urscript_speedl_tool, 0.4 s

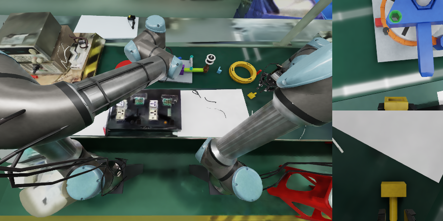R 603 684 427, -14 99 -9, -50 0 86, 24. L -40 622 484, 0 100 -1, 98 0 -20, 26. Camera 753, 0 93 38, 100 0 0

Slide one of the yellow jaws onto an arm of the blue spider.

speedl(in_tool([0.000, 0.000, 0.000, 0.00, 0.00, 0.00]), a=5) # right
rq_move(185) # right
speedl(in_tool([0.002, 0.025, 0.006, 0.00, 0.00, -0.05]), a=5) # left
rq_move(254) # left
